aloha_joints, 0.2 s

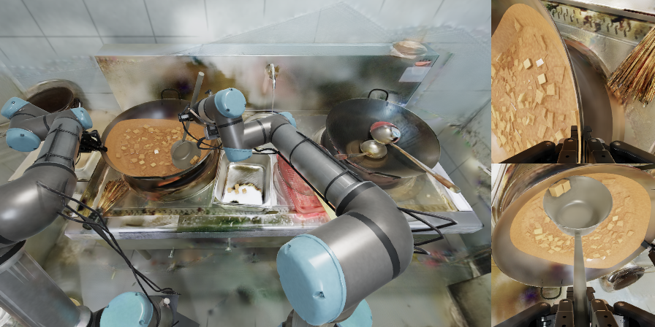R joints 114 -78 89 -152 -74 7, 584 183 430, 56 56 -61, -53 81 26, 16. L joints 115 -65 77 -102 -119 1, 602 591 245, 21 -44 -88, -35 80 -48, 8. Camera -75 -14 965, 63 -1 -77, -2 -100 0
[2.005, -1.137, 1.346, -1.787, -2.078, 0.020, 0.09, 1.994, -1.358, 1.550, -2.644, -1.291, 0.114, 0.18]

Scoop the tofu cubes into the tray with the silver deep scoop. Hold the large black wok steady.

[2.005, -1.137, 1.346, -1.787, -2.078, 0.020, 0.01, 2.029, -1.106, 1.035, -2.085, -1.352, 0.123, 0.00]
